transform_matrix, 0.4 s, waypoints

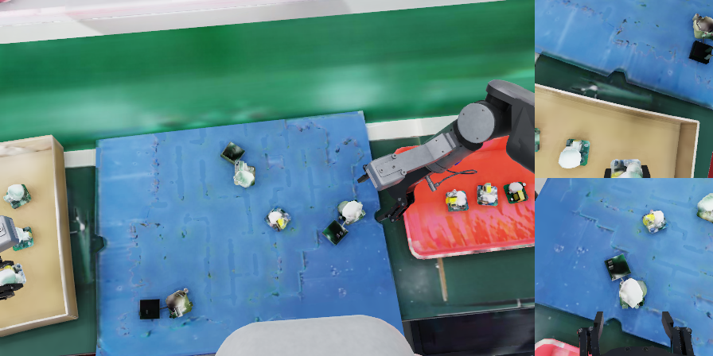R 361 -175 76, -17 53 -83, 95 30 0, 70. L 287 472 77, 11 -33 -94, -94 -34 0, 37. Camera 93 47 1085, 31 -3 -95, -10 -99 0
right matrix: -0.247 0.955 -0.165 0.361 0.795 0.297 0.529 -0.175 0.555 0.000 -0.832 0.076; gripper: 0.070
left matrix: 0.318 -0.942 0.112 0.287 -0.884 -0.337 -0.325 0.472 0.344 0.005 -0.939 0.077; gripper: 0.037

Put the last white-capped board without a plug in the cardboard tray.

right matrix: -0.240 0.957 -0.161 0.361 0.800 0.289 0.526 -0.170 0.551 -0.003 -0.835 0.072
left matrix: 0.307 -0.946 0.105 0.285 -0.887 -0.324 -0.328 0.474 0.345 0.007 -0.939 0.070; gripper: 0.000
